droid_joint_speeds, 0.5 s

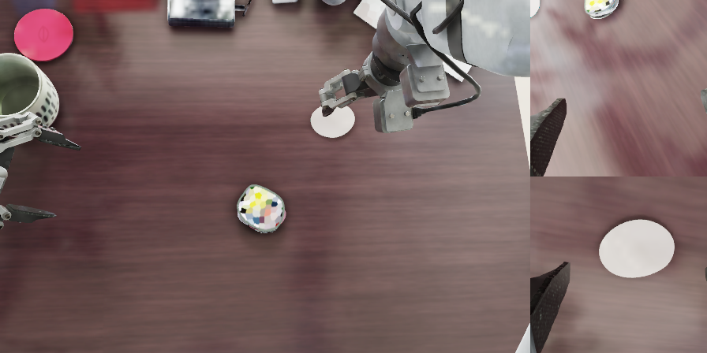R joints -109 -82 31 98 -18 35 8, 454 -216 74, 0 10 -99, -18 98 10, 85. L joints -28 -7 70 -116 -31 -11 61, 330 163 157, 0 -67 -74, -87 37 -33, 83. Camera 156 -20 872, 24 -8 -97, -2 -100 8

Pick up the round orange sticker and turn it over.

[-0.13, 0.08, 0.23, -0.06, 0.09, 0.02, -0.42, 0.16, -0.01, 0.04, -0.02, 0.02, -0.05, -0.04, 0.04, 0.17]
